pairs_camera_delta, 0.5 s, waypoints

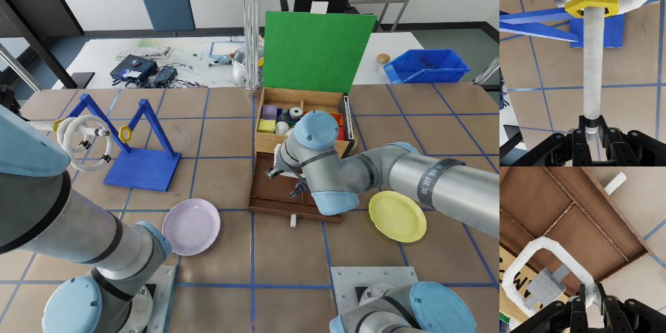R 93 9 704, -11 26 96, -78 57 -24, 18. L -674 -127 648, -9 21 97, -13 97 -22, 19. Camera 750, -2 -55 -83

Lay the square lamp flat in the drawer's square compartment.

R: position x=+107 y=+112 z=+2 rotation rx=-14.1 ry=+10.7 rz=-2.3 grip=-18 | L: position x=+0 y=+0 z=+0 rotation rx=-0.1 ry=+0.1 rz=-0.2 grip=-19
